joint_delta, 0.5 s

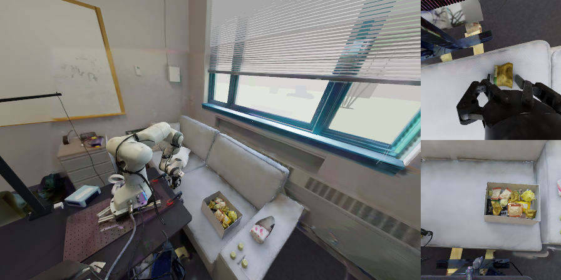R joints 25 83 7 -103 7 178 35, 331 264 5, -20 8 -98, 28 96 2, 68. Camera -73 -677 1075, 62 64 -45, 74 -67 6

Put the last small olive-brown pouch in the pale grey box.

R500495500495500499500460
